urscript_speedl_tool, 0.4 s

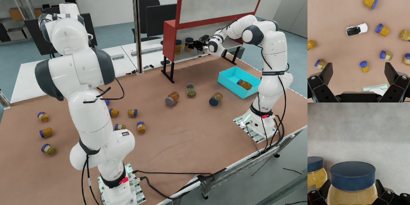R 334 641 1516, -74 3 68, 68 0 74, 87. L -420 532 840, -4 100 -7, 98 6 20, 88. Camera 950, 0 69 73, 100 -1 0

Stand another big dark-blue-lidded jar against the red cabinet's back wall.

speedl(in_tool([0.002, 0.000, 0.000, 0.00, 0.01, 0.00]), a=5) # right
rq_move(0) # right
speedl(in_tool([0.000, 0.000, 0.000, 0.00, 0.00, 0.00]), a=5) # left
rq_move(0) # left
